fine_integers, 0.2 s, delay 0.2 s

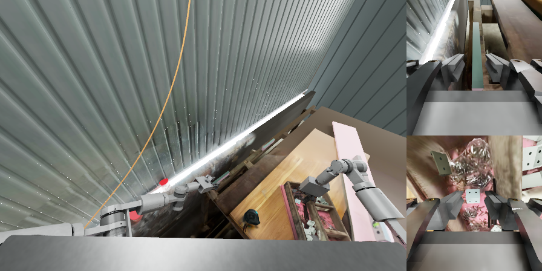R 451 -581 65, 0 1 -100, -44 -90 -1, 40. L 587 -88 10, 49 -59 -64, -77 -64 0, 40. Base. Camera 102 1 915, 72 1 -69, 1 -100 1
45058,-58119,6502,-30506,7154,36,4036,58659,-8803,1009,23187,-10843,10812,3951,0,0,0

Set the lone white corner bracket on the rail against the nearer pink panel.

45147,-58146,6011,-30487,7193,11,4179,58666,-8822,1013,23188,-10842,10812,3966,0,0,3
